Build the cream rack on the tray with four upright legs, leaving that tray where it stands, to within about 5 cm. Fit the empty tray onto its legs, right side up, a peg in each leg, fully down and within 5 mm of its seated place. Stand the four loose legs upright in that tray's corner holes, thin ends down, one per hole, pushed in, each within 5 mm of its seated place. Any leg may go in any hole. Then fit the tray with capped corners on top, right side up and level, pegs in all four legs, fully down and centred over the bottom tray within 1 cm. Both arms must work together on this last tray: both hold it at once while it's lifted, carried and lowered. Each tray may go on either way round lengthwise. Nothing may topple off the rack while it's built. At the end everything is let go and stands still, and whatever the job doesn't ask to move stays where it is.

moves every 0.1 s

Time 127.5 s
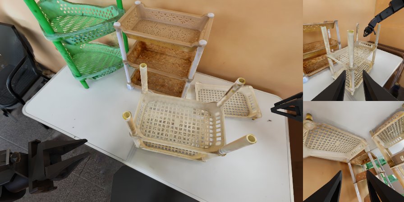C560 R604604301445577532423469444042e647516231 L463580264590504543543500410029e395568175

R522523513493515498500
R516520509495511498500
R514521508494511499500
R519524511492515498500
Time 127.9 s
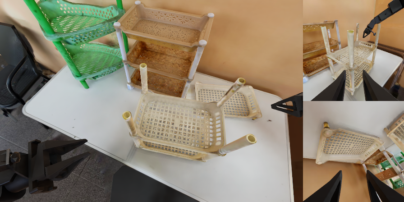C560 R613610307455582536412468464042e647520234 L463580264590504543543500410029e395568175

R522527515492517497500e498521508
R519525515492517498500e498522508
R515523516494518499500
R513519516495516498500
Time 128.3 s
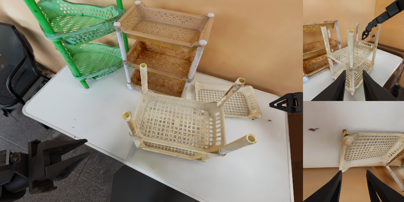C560 R622620312469588536405470491042e646526237 L463580264590504543543500410029e395568175

R505512510496510499500
R500511510498506500500
R498510512499505500500
R498513511499505500500
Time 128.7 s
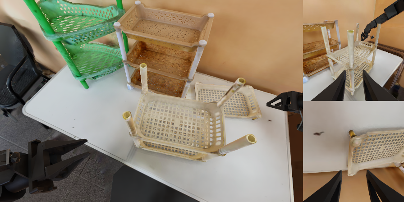C560 R623625315475590535404472501042e645530240 L463580264590504543543500410029e395568175

R497510509500504501500
R498508507500503501500
R499507506499503500500
R498508506
